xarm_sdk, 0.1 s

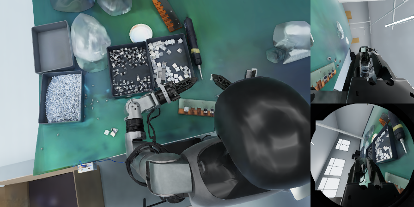R 248 -74 162, 80 60 -8, 10 -27 -96, 14. L 252 -8 158, 22 -95 23, -18 19 97, 24. Camera 38 160 756, 26 -5 -96, -19 -98 0
right.set_servo_cartesian([248.5, -74.0, 161.6, -95.0, -16.0, -51.8])
right.set_gripper_position(142)
left.set_servo_cartesian([252.2, -8.1, 158.0, 76.6, -7.1, 14.9])
left.set_gripper_position(249)

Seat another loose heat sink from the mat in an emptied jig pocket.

right.set_servo_cartesian([243.3, -51.2, 172.5, -90.7, -16.5, -47.6])
right.set_gripper_position(0)
left.set_servo_cartesian([249.9, -9.5, 158.1, 76.3, -6.6, 14.6])
left.set_gripper_position(254)
